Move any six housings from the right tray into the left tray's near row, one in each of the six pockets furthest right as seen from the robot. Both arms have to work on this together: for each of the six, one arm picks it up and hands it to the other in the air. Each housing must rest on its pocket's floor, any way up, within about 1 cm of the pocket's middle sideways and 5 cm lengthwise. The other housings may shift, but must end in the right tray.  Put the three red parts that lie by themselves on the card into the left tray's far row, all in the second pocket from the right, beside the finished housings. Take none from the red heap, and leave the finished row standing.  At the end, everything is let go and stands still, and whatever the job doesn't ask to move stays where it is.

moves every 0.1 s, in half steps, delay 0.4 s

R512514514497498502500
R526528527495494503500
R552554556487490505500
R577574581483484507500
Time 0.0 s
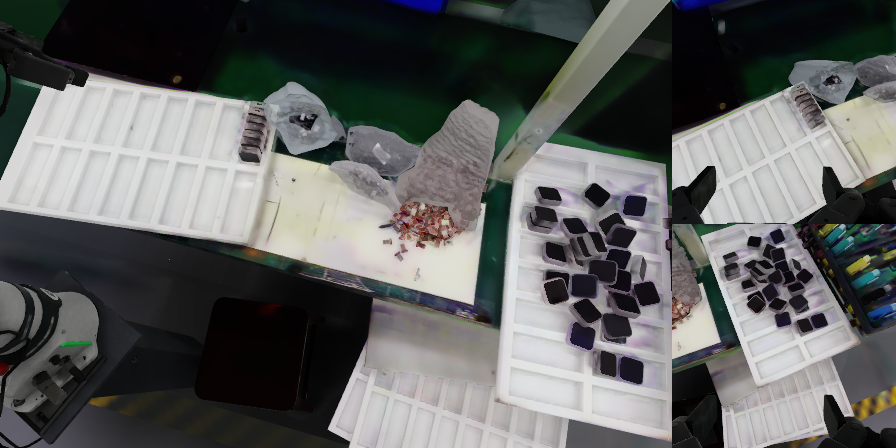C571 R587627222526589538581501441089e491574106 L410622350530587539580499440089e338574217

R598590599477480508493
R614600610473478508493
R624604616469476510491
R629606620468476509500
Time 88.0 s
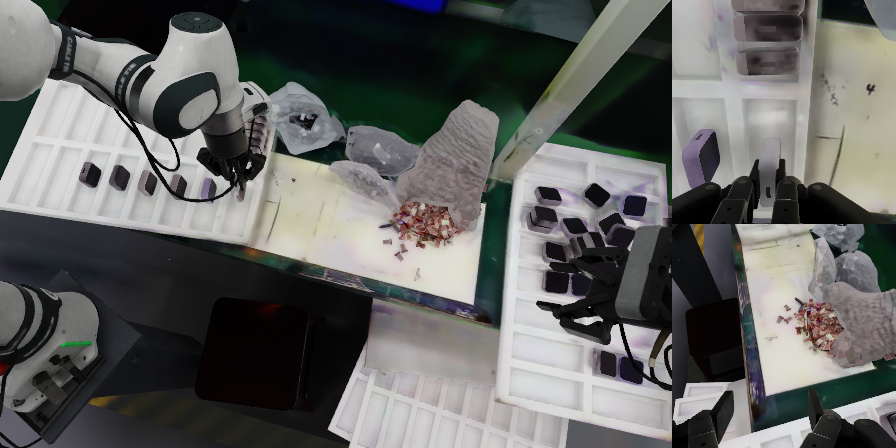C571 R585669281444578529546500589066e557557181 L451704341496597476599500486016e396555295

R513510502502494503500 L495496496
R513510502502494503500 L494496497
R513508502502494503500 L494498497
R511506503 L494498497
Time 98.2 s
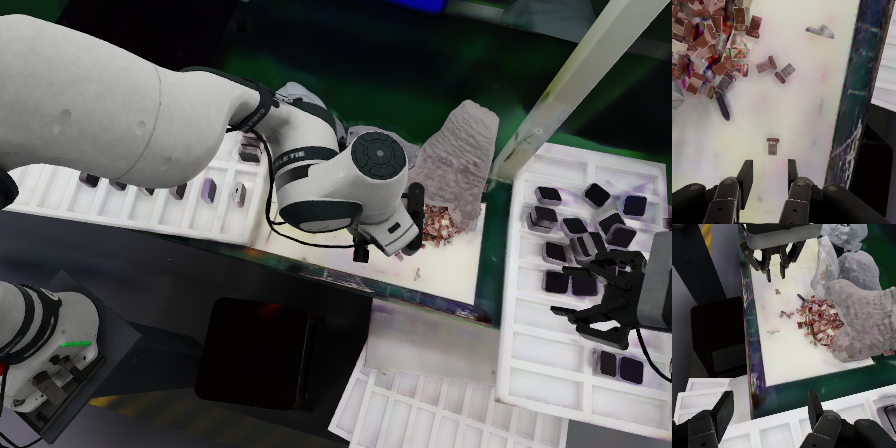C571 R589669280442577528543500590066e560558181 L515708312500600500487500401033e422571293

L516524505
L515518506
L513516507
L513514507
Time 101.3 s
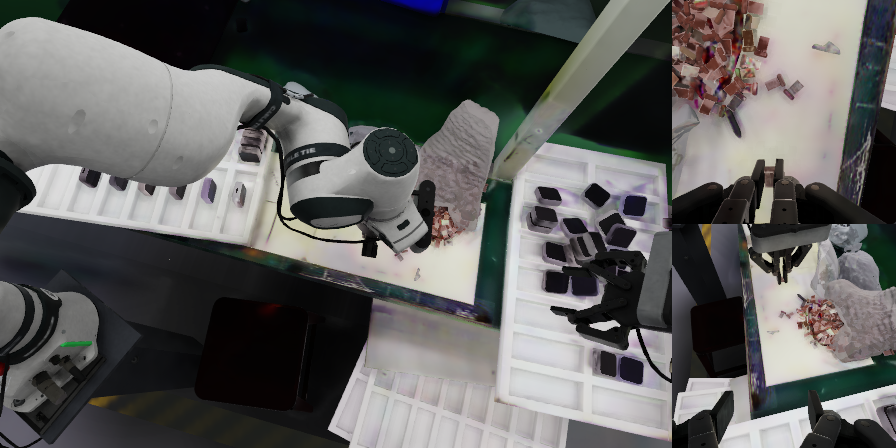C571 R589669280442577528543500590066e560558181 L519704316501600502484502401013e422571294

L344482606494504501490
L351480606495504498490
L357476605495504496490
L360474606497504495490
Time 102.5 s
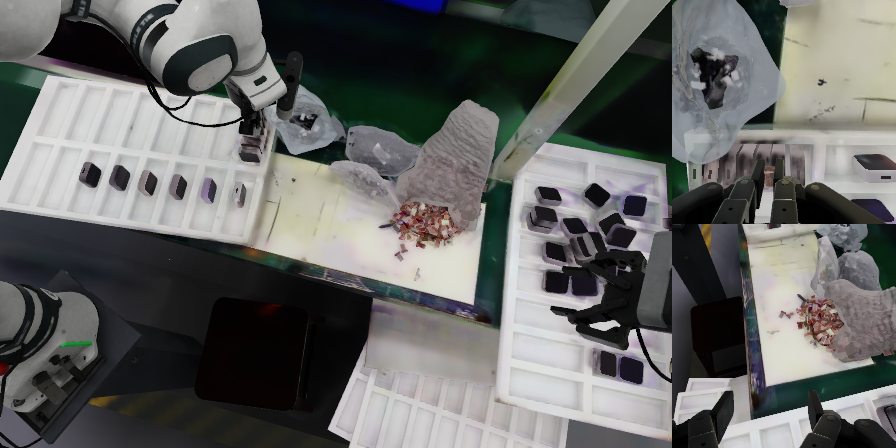C571 R589669280442577528543500590066e560558181 L460693372497600501485500401013e395557301

L491558517497504495490
L512570498497504495490
L519564494497504495490
L518552495498504497490
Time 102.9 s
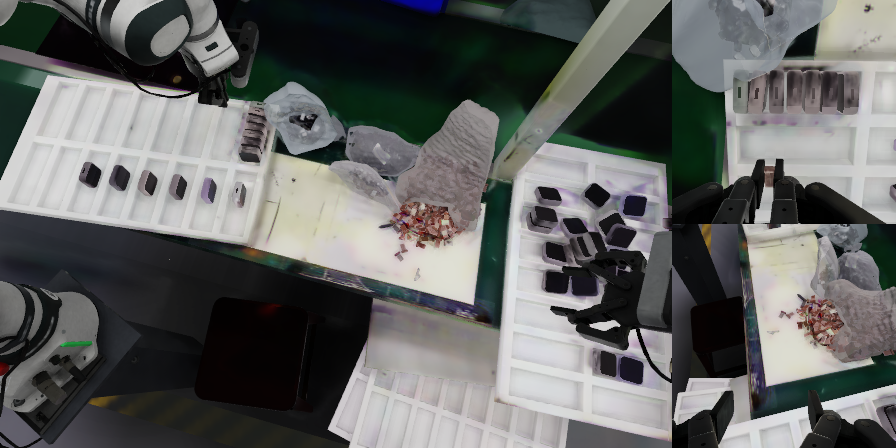C571 R589669280442577528543500590066e560558181 L441693387498600501485501401013e390558305

L516542496498504497490
L513534499
L513532502
L511532503
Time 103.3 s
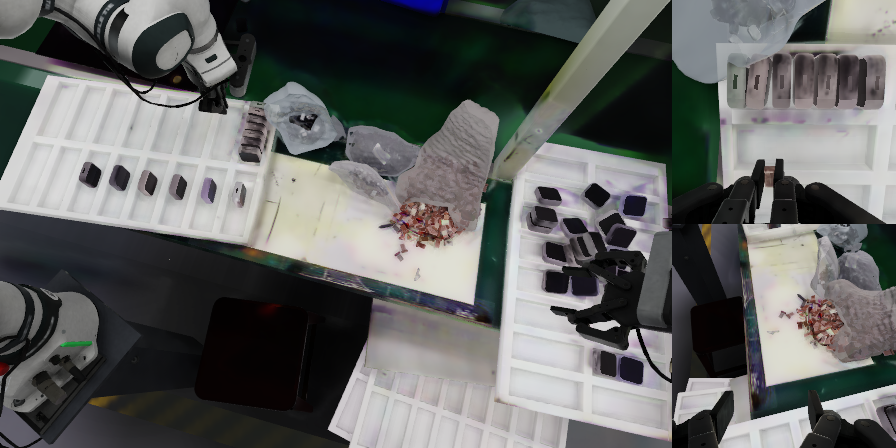C571 R589669280442577528543500590066e560558181 L439703388498600501485500401013e392561310

L511520503
L512510505
L510500506
L510494506
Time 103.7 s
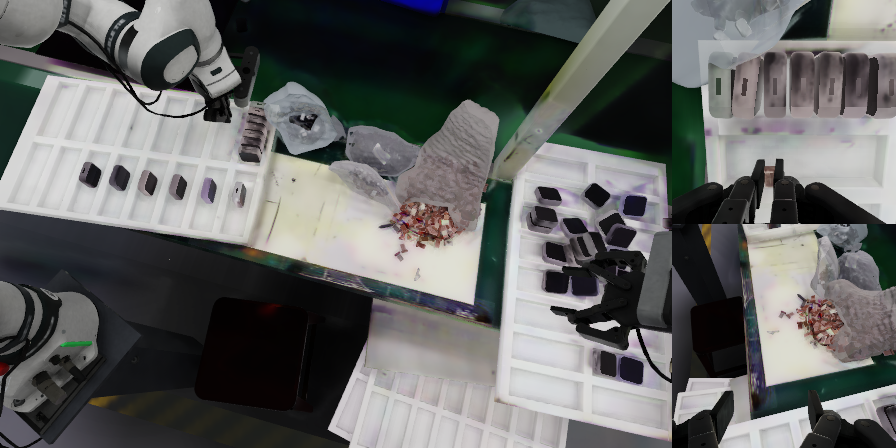C571 R589669280442577528543500590066e560558181 L440710387498600500484500401013e394564313

L510492506
L509492504
L508492502
L506496499
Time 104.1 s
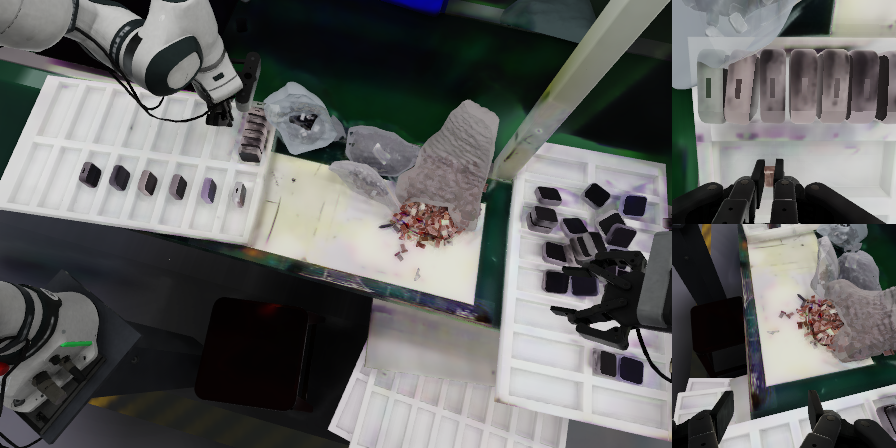C571 R589669280442577528543500590066e560558181 L440713387498600500484500401013e395565315

L505498497
L503498496
hold
hold
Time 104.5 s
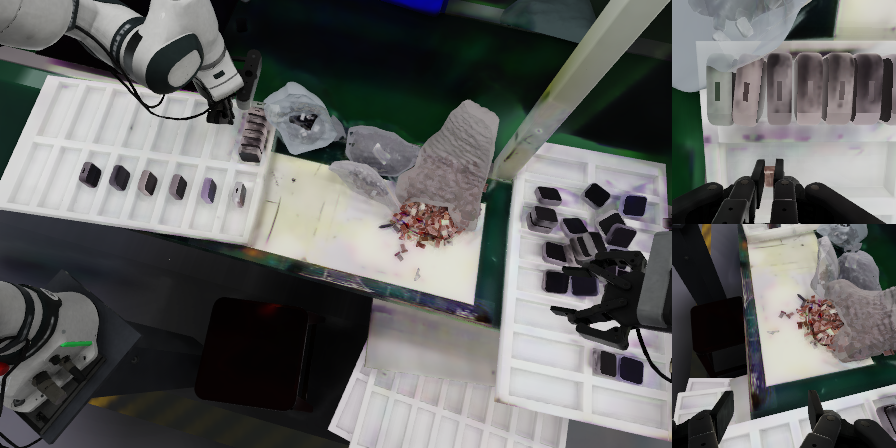C571 R589669280442577528543500590066e560558181 L441712388499600501483501401013e395565315

hold
hold
hold
hold
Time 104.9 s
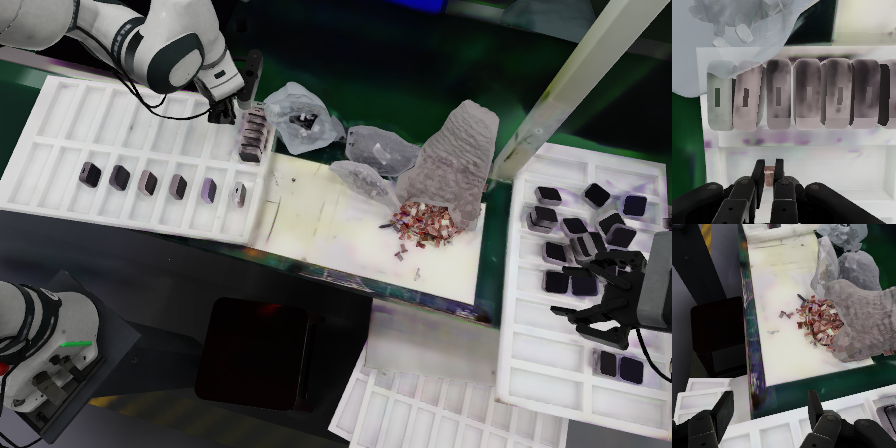C571 R589669280442577528543500590066e560558181 L442712388500600501483500402013e395565315

hold
hold
hold
L499506498
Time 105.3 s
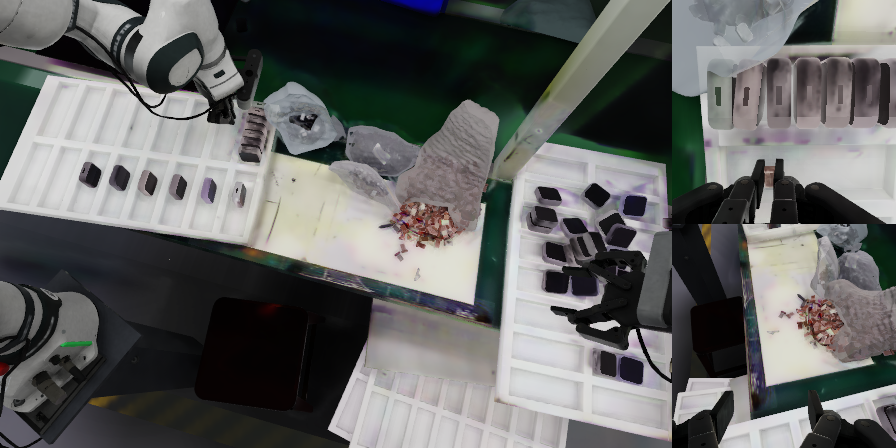C571 R589669280442577528543500590066e560558181 L441712388500600500483500401013e395565315

L499512498
L499512498500500500517
L500512500500500500517
L500510500500500500517
L501508502502500499508
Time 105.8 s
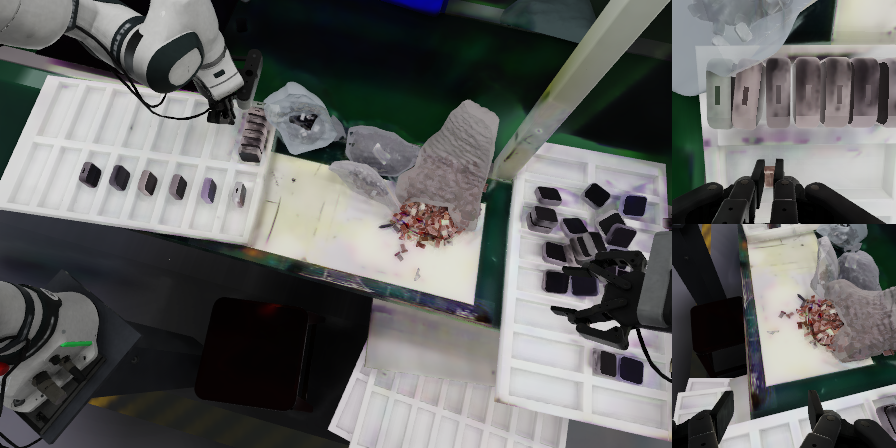C571 R589669280442577528543500590066e560558181 L441712388500600500483500401013e395565315

L501482502
L501458502
L501416502
L499378498
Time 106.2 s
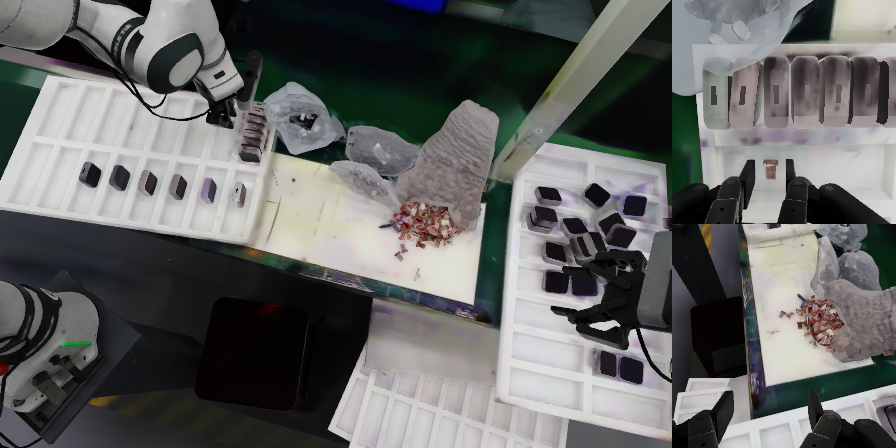C571 R589669280442577528543500590066e560558181 L441712387500600500483499401030e395565315

L509356483500504500500
L521350468500506500500
L558390431500516500500
L591434401500524500500
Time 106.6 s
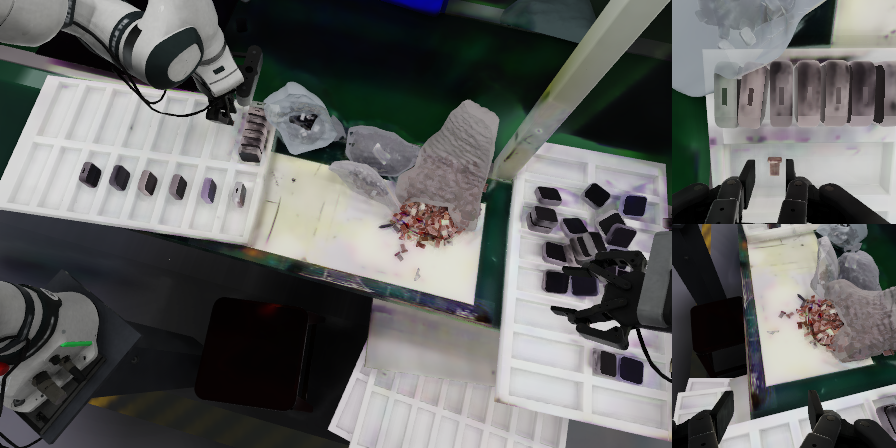C571 R589669280442577528543500590066e560558181 L442708388500600500483500401030e394564313

L614480377500530500500
L624508365501532502500
L622518366501530502500
L618518375503530501500
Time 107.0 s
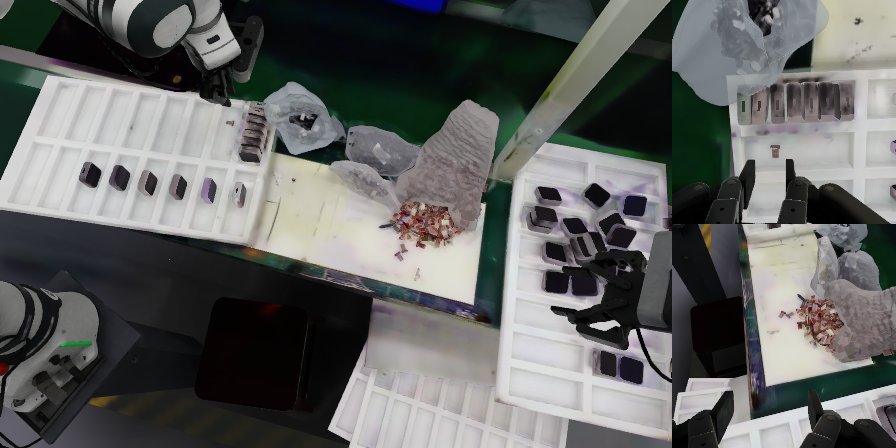C571 R589669280442577528543500590066e560558181 L447688385500600500478500402030e390557304

L618518384505530502500
L620520390505530502500
L627522395505530502500
L635524397507530501500
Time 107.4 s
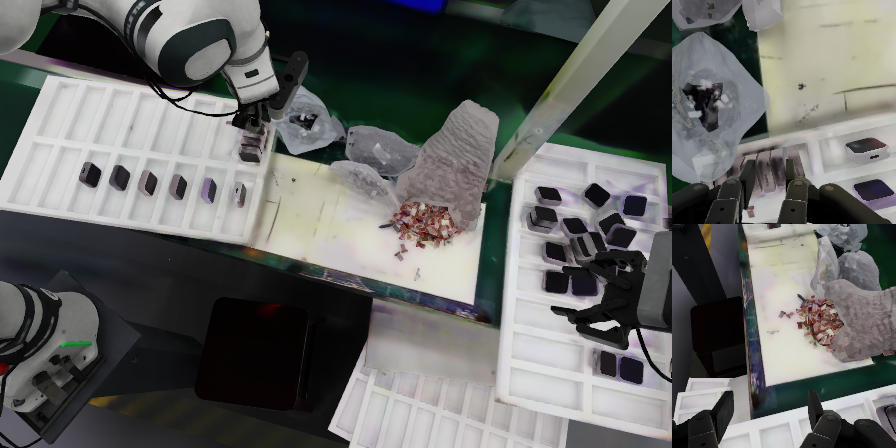C571 R589669280442577528543500590066e560558181 L468687365501600498461498408030e394556298

L639524400507530501500
L640526399504530500500
L640526399503530501500
L640526399504528503500
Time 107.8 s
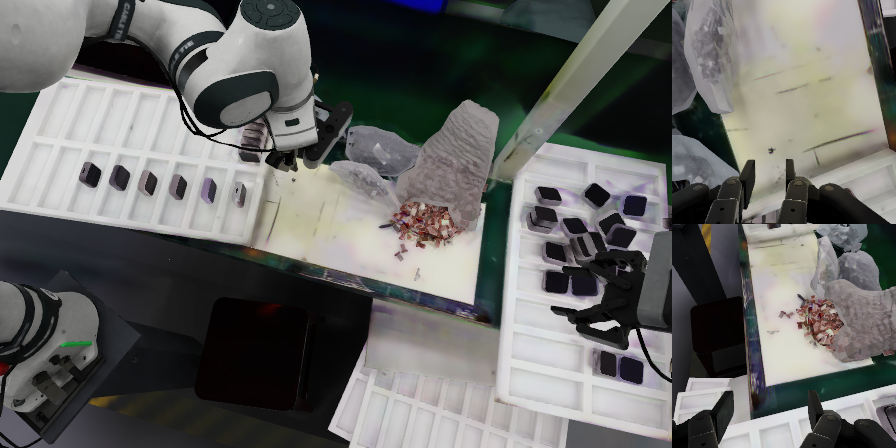C571 R589669280442577528543500590066e560558181 L486688345500600498445498416030e399557296

L636532403504528503500
L634538404505528502500
L609558428504520503500
L583578452504514503500
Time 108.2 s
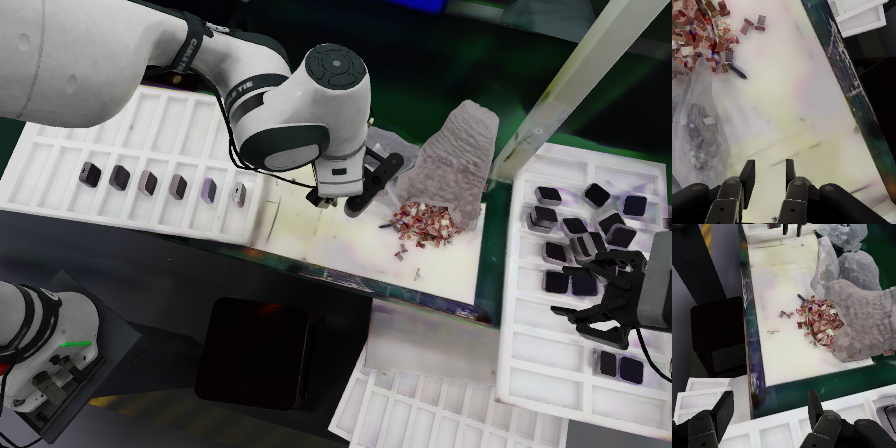C571 R589669280442577528543500590066e560558181 L506690327501600498432499427030e408561295

L551590481504506503500
L531594501505502502500
L522582511507500501500
L518570513508498498500
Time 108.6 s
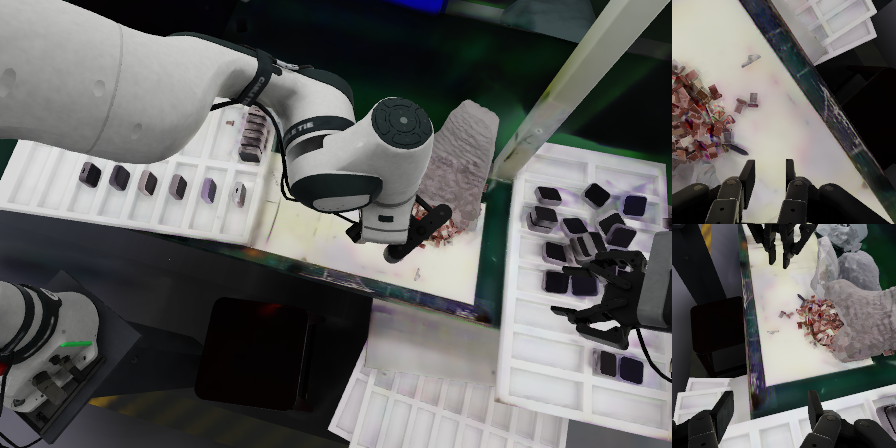C571 R589669280442577528543500590066e560558181 L523694311501600498422499438030e419569295

L517558511508498498500
L517552509508498498500
L516538507508498498500
L516526507510498497500
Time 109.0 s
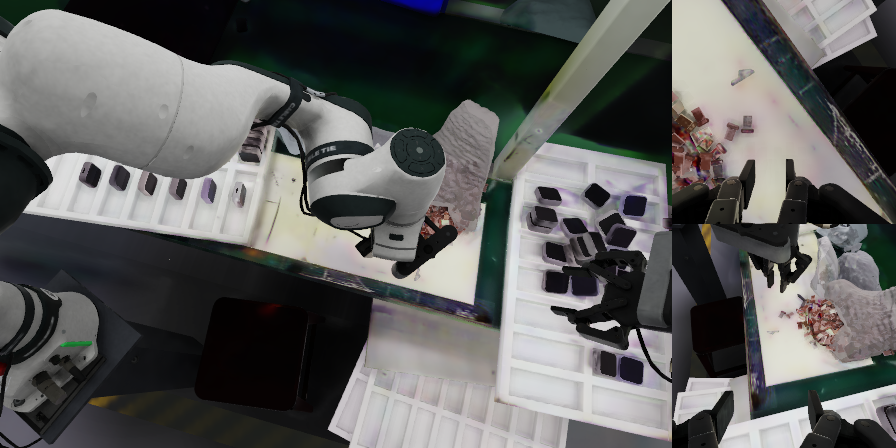C571 R589669280442577528543500590066e560558181 L526706309499600496420497440030e426576298

L516516507510498497500
L514510508510498497500
L514508508507498496500
L511510508508498498500
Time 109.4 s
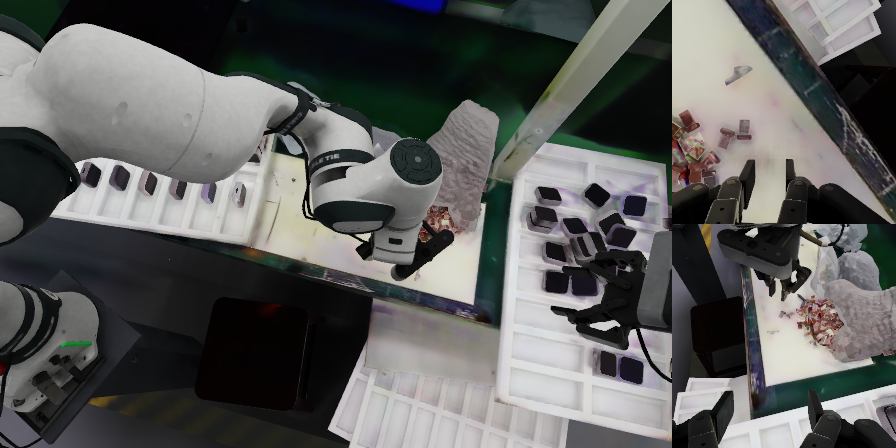C571 R589669280442577528543500590066e560558181 L526712309498600496420496440030e428580299

L507510505506498499500
L505508502
L504504500
hold
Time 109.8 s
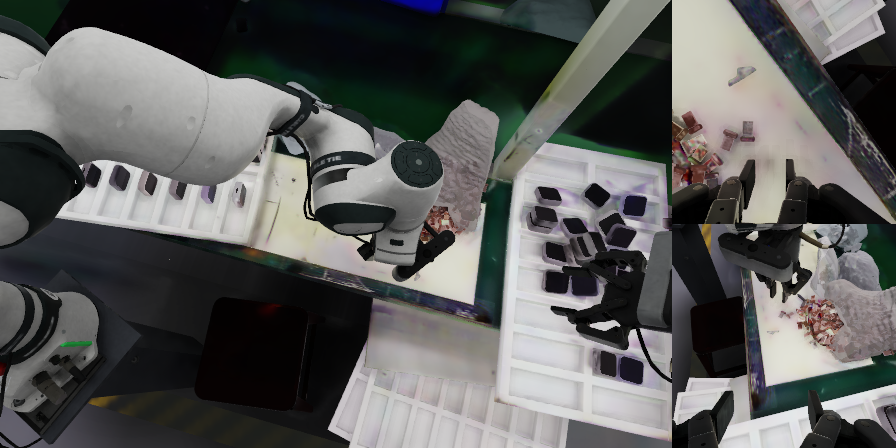C571 R589669280442577528543500590066e560558181 L527713309499600498420498440030e429581298

hold
hold
hold
hold
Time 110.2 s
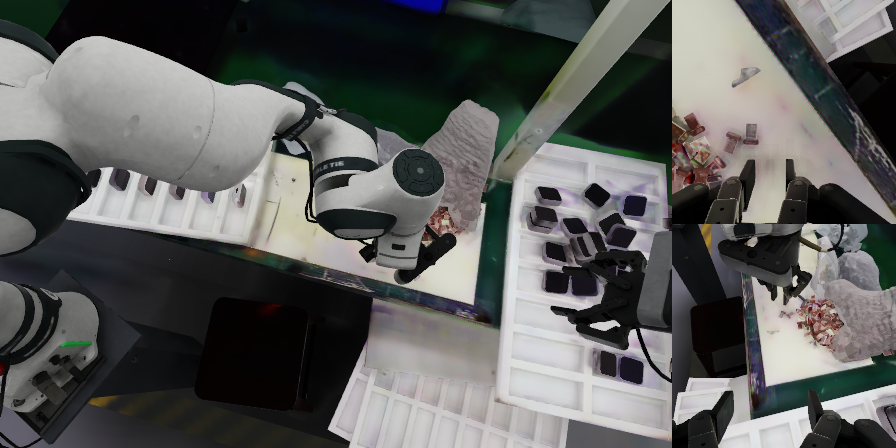C571 R589669280442577528543500590066e560558181 L528714310499600500420499439030e430581297

hold
L497506499
L497514499
L499520498
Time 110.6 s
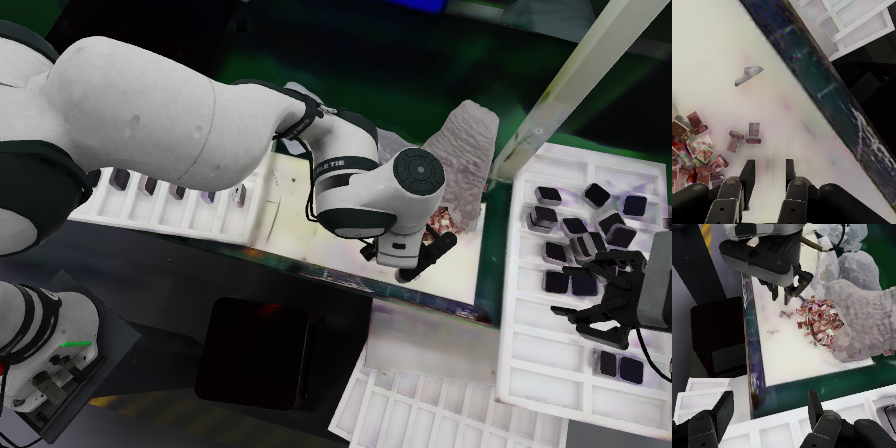C571 R589669280442577528543500590066e560558181 L528714310500600500421500439030e430581297

L499522498
L502520499
L503516501
L506510499
L507506496
L511504491
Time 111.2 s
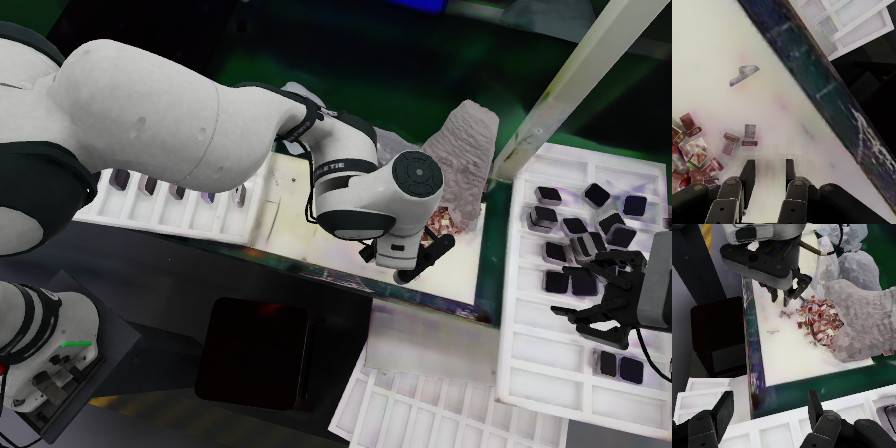C571 R589669280442577528543500590066e560558181 L528716310499600500421499439030e430582298

L513502486
L517502481
L518502479
L520502478
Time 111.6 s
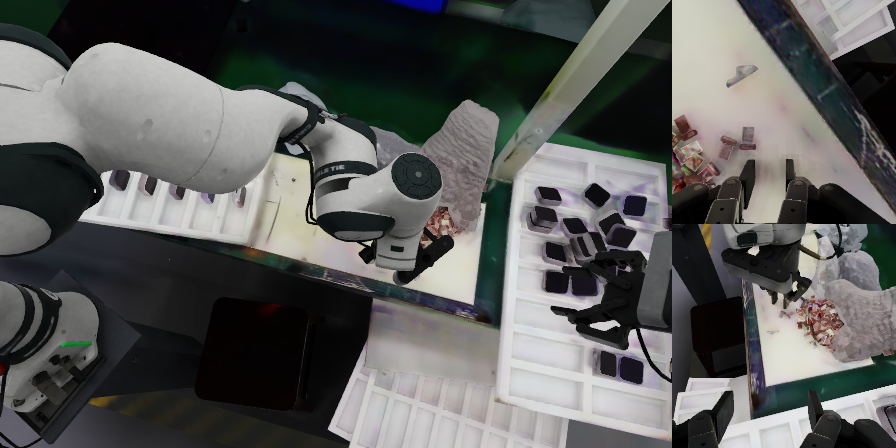C571 R589669280442577528543500590066e560558181 L528717310499600500420499439030e431583298

L518502479
L514502481
L512502484
L508500489
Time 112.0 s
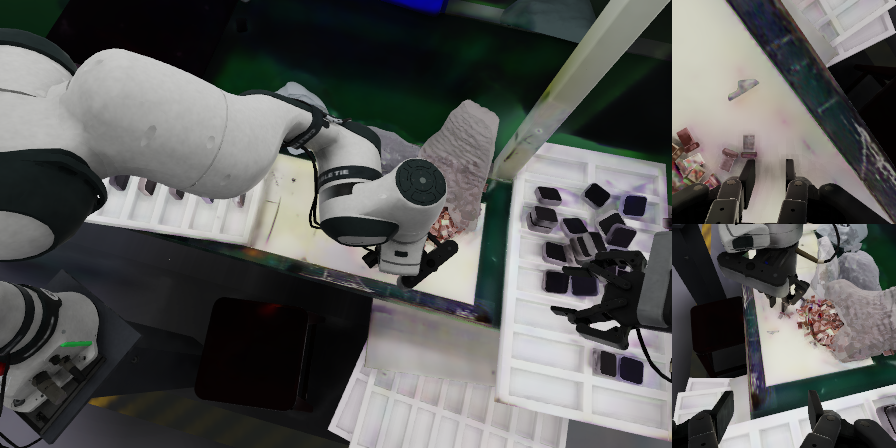C571 R589669280442577528543500590066e560558181 L530717307500600500420500439030e432584297

L504500491
L500492496
L497484499
L503474498
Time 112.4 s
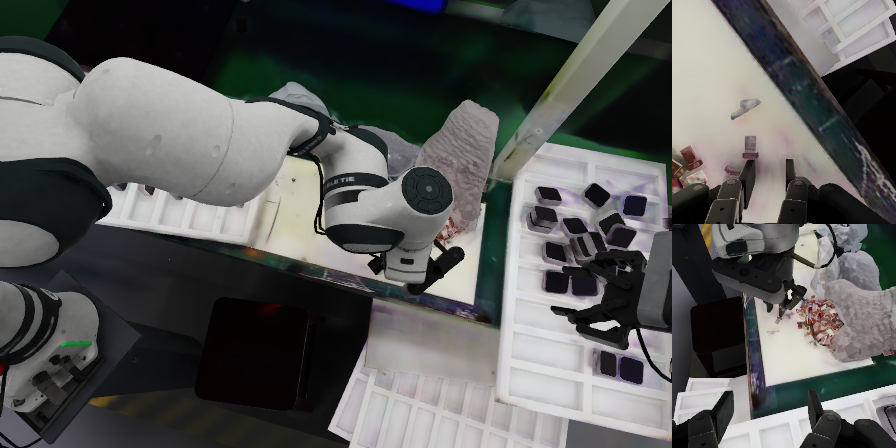C571 R589669280442577528543500590066e560558181 L532717304501600500420500440030e433585296

L510466497
L522468495
L532472491
L524482489
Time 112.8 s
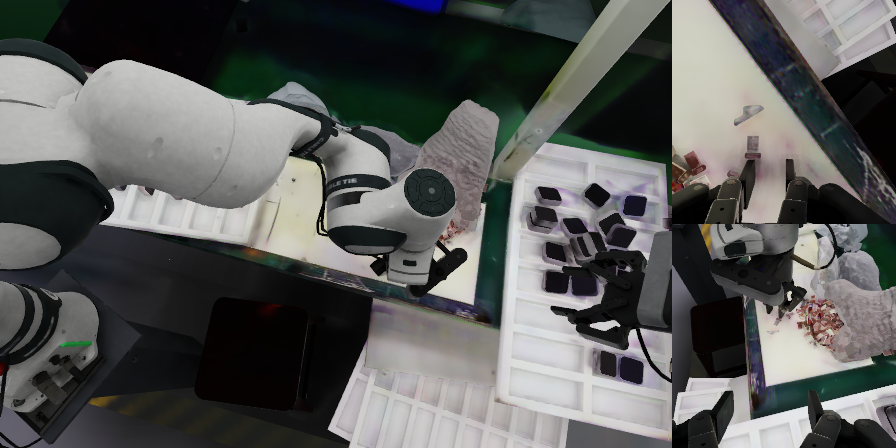C571 R589669280442577528543500590066e560558181 L534717304501600500420501439030e433585296

L515494489
L504502491
L498504492
L496502493
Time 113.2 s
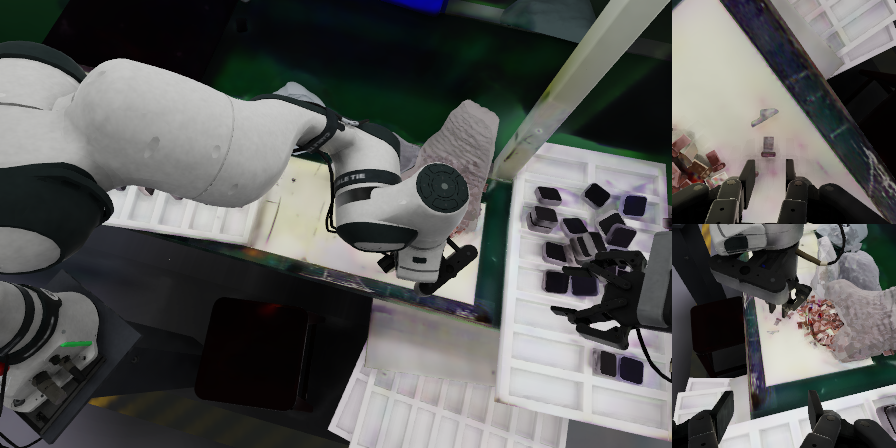C571 R589669280442577528543500590066e560558181 L537713305501600501420502440030e434586295

L496500493
L498498492
L500498491
L501498493
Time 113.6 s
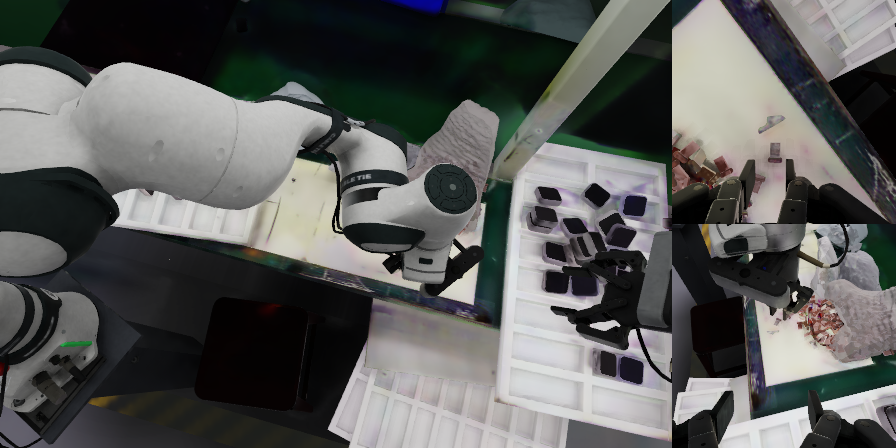C571 R589669280442577528543500590066e560558181 L539713304501600501420501440030e435587295

L500500496
hold
hold
hold
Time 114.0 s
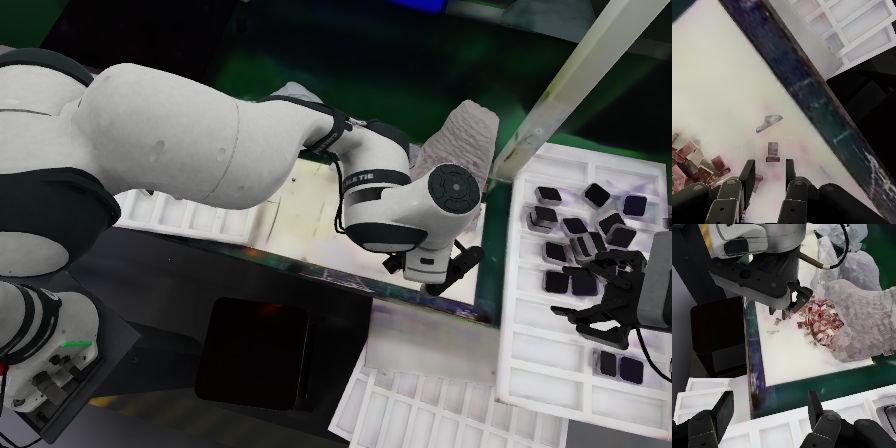C571 R589669280442577528543500590066e560558181 L538712304499600501420500440030e435587295

hold
hold
L503508498
L508516493501502497500
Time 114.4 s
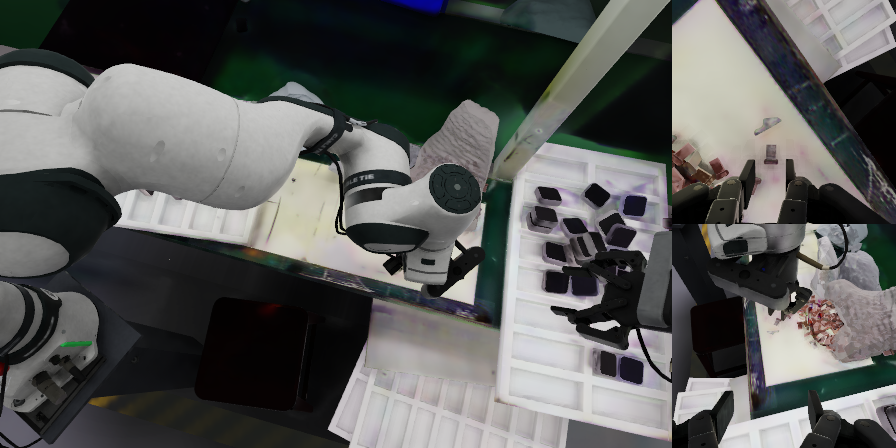C571 R589669280442577528543500590066e560558181 L538713303499600500421499439030e435587295

L508522493
L508526493
L510524497
L510518501
L510514506
L510512506
L510508506
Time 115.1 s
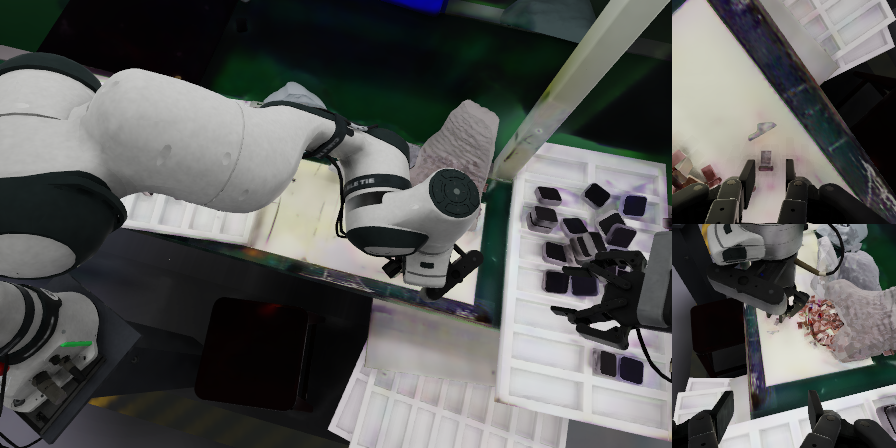C571 R589669280442577528543500590066e560558181 L538715302498600499420498439030e436588295

L510506506
L510504506
L508504507
L507502508
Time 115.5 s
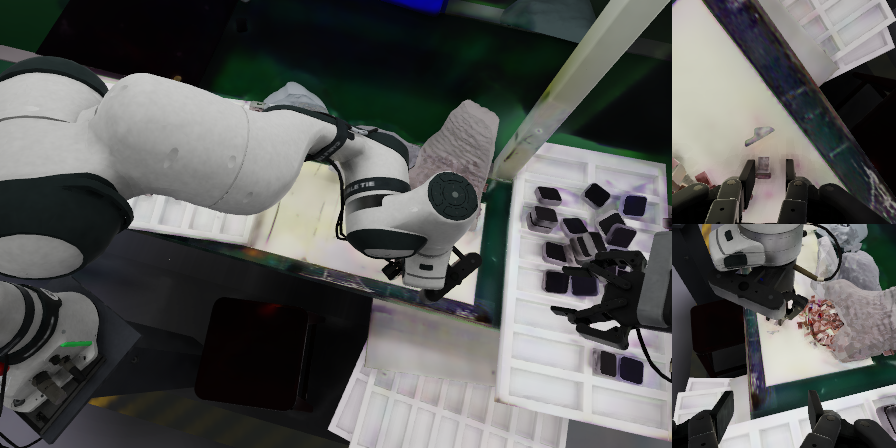C571 R589669280442577528543500590066e560558181 L538717301498600499421498439030e436590295

L504502507
L500502504
hold
hold
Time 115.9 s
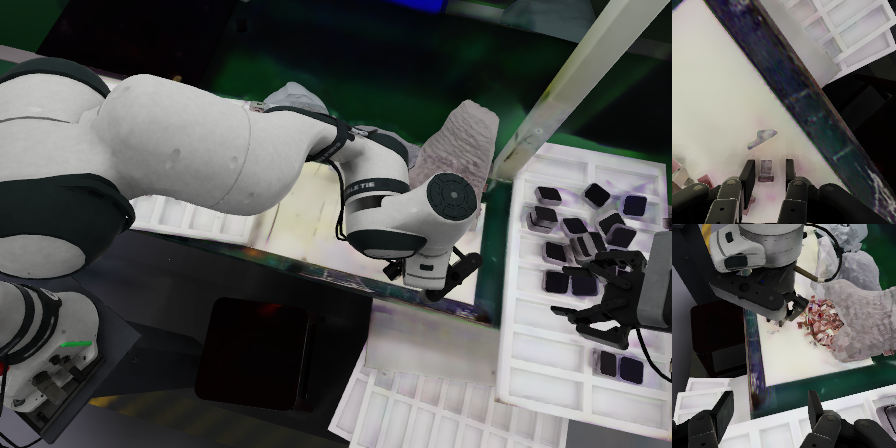C571 R589669280442577528543500590066e560558181 L539717302500600499420499439030e436590295

hold
hold
hold
hold
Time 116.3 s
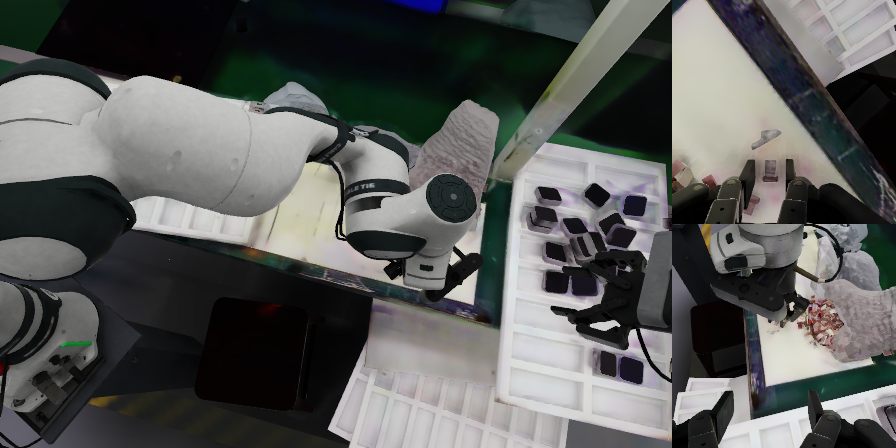C571 R589669280442577528543500590066e560558181 L540717302500600500420500440030e437590295

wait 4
L497502502500500500470
L497504502500500500470
L497504502501500502473
L495500498499500503483
L495500498499500503487
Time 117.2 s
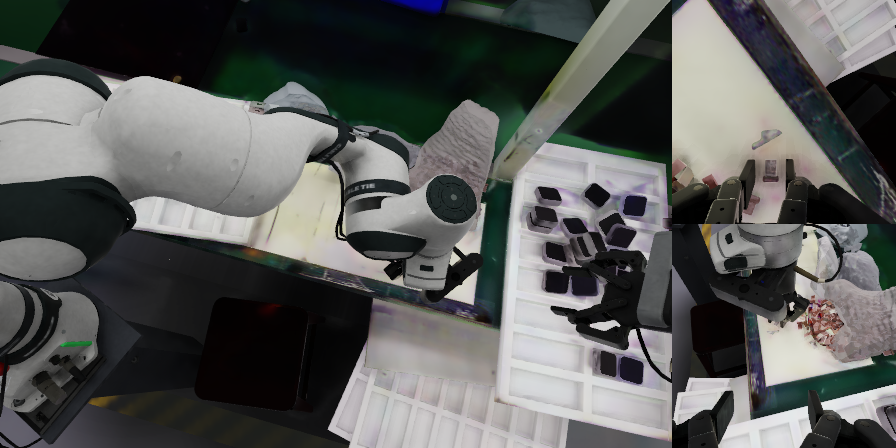C571 R589669280442577528543500590066e560558181 L540717302500600500420500440028e437590294

L495500498499500503487
L495476498499500503487
L495452498
L491410500
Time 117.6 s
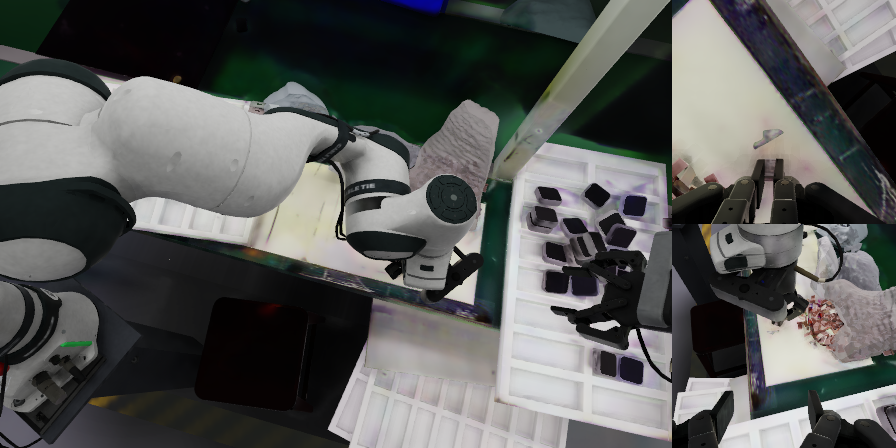C571 R589669280442577528543500590066e560558181 L540717302501600500420501440013e437590294

L488370502
L461352517497498504490
L436348529495496503490
L392386553493492504490
L356422574493490504490
L331456583493490504490
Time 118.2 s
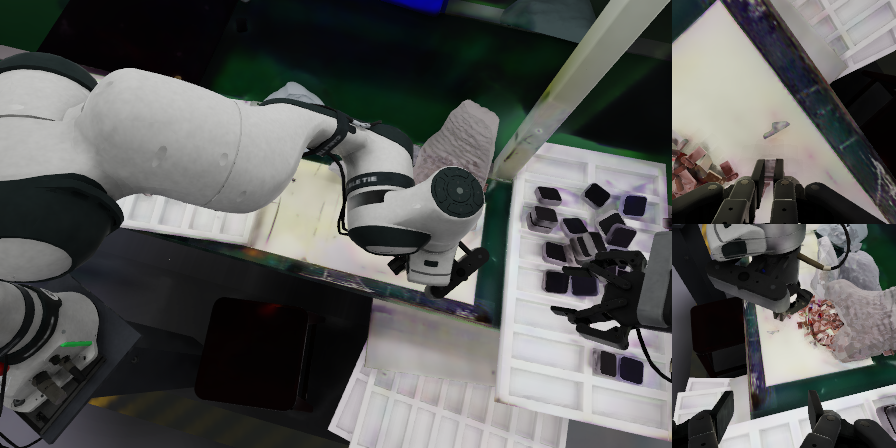C571 R589669280442577528543500590066e560558181 L541709304501600502420502440013e434586294

L325474584492490502490
L328480582493490499490
L332480580495488498490
L336478580495488498490
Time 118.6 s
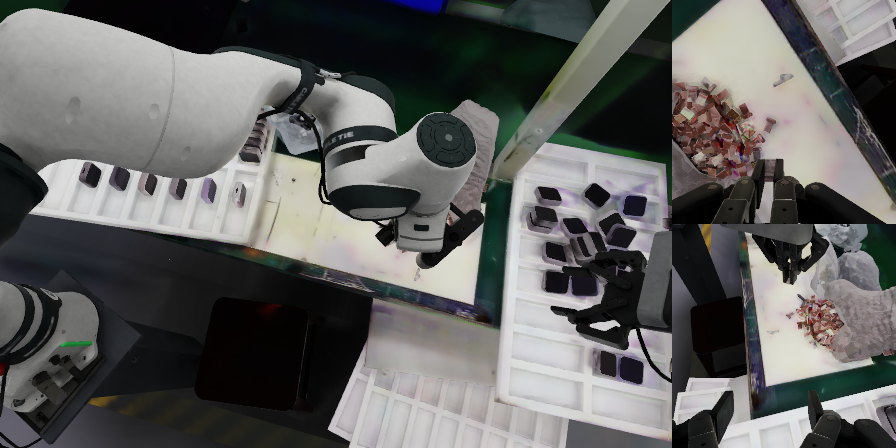C571 R589669280442577528543500590066e560558181 L531694315501600503424502435013e424574295

L339476581496488497490
L342474581496490497490
L344476582498490497490
L348476580498490497490
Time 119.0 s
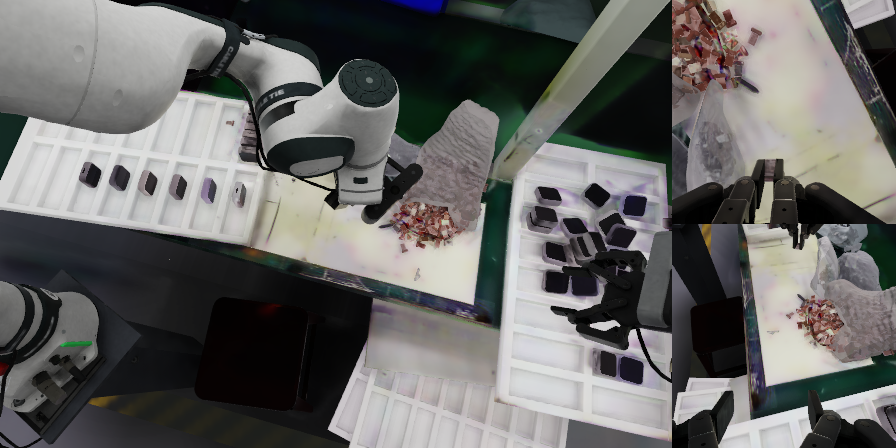C571 R589669280442577528543500590066e560558181 L508694332499600502429500429013e412565298

L351478581498490497490
L353478582498490497490
L356480583498488497490
L359480583498490497490
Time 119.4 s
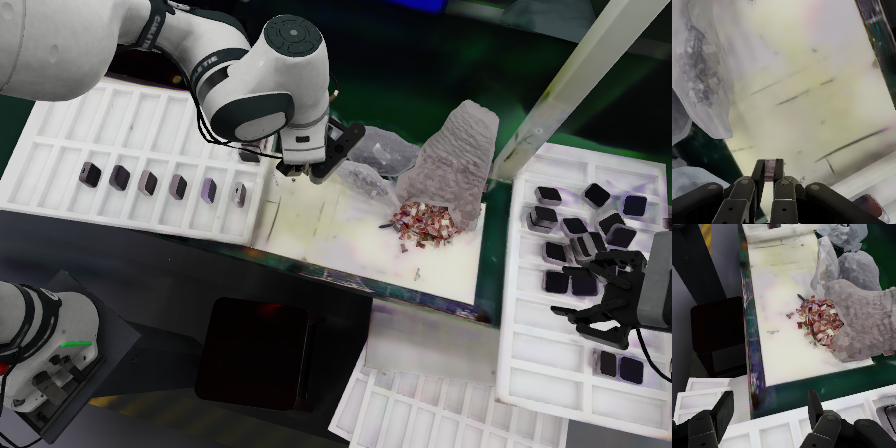C571 R589669280442577528543500590066e560558181 L485693348499600501435500424013e402559298

L360480582497490495490
L371488577497496495490
L382494572
L423524543
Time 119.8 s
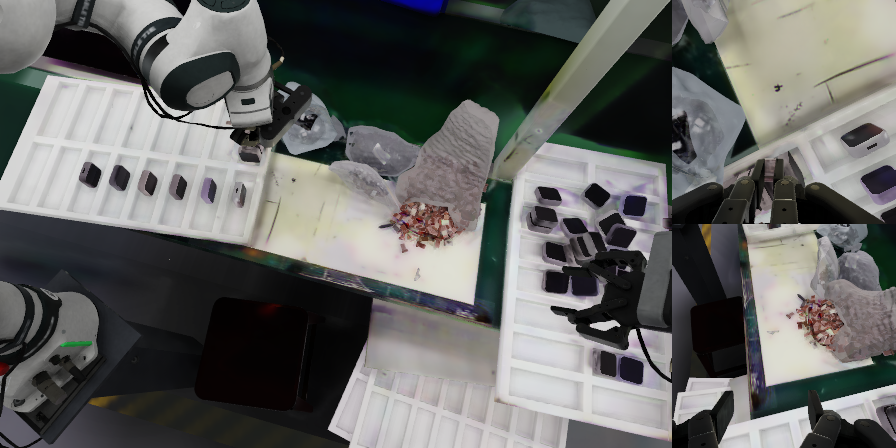C571 R589669280442577528543500590066e560558181 L463692364498600501441500419013e393556298

L463550516498504497490
L499564494497504495490
L515570485496504497490
L516562489496504497490
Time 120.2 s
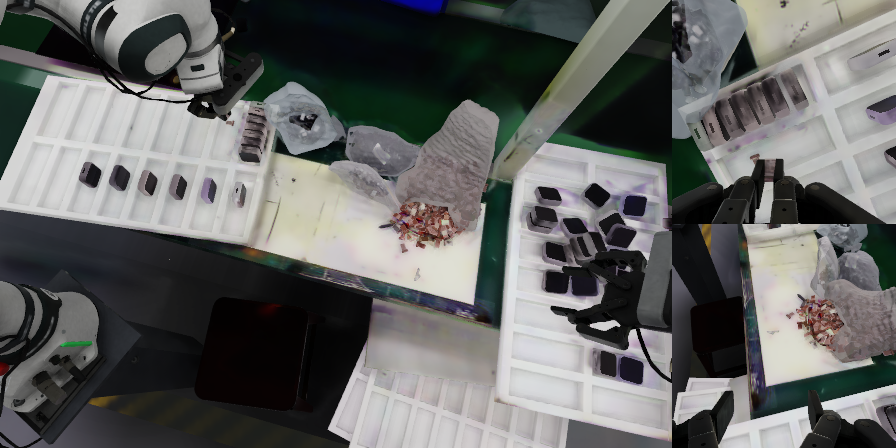C571 R589669280442577528543500590066e560558181 L442692379498600501445500416013e388555300

L516550491
L513540495
L512536498
L511534499
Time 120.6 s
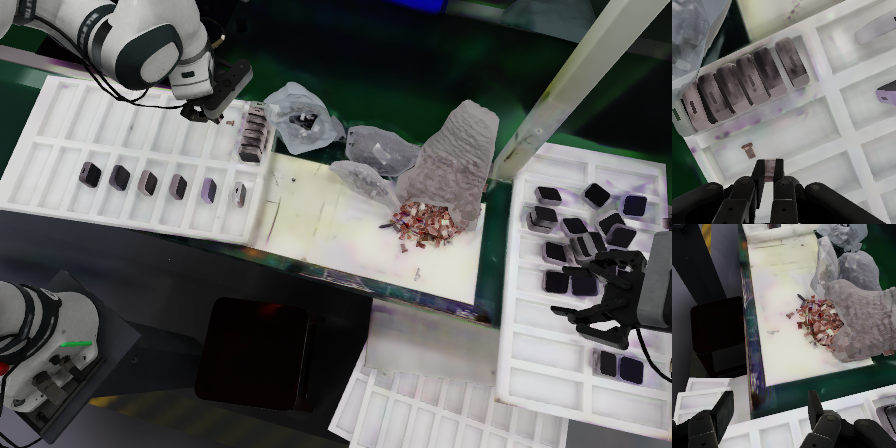C571 R589669280442577528543500590066e560558181 L438700380499600501445500416013e389557305

L510536501
L510524501
L508514502
L509504504
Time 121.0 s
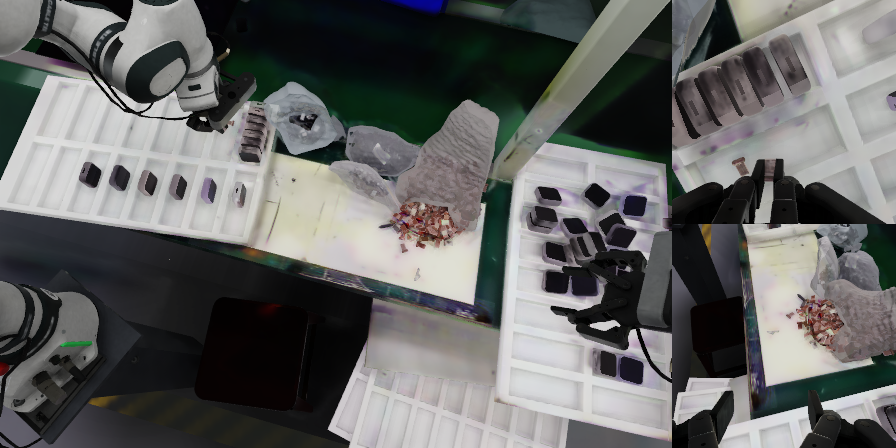C571 R589669280442577528543500590066e560558181 L438707379499600500445500416013e391560309

L510498506
L510496506
L509496504
L508498502
